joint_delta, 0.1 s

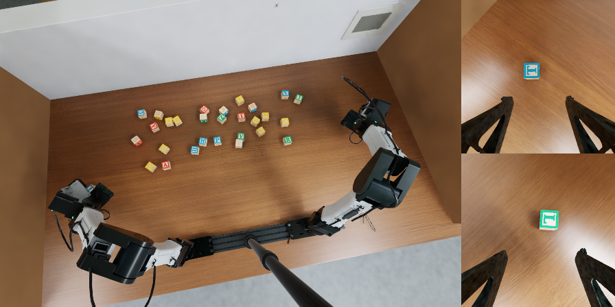R joints -35 109 68 -16 6 10, 370 -527 68, 39 -40 -83, -72 -69 -1, 80. L joints 55 100 56 -15 12 15, 259 564 61, 46 30 -84, 59 -81 4, 80. Camera 78 65 952, 28 -5 -96, -18 -98 0

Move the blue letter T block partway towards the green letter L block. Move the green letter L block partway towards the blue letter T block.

R488527531502509504499 L509521532501495509499
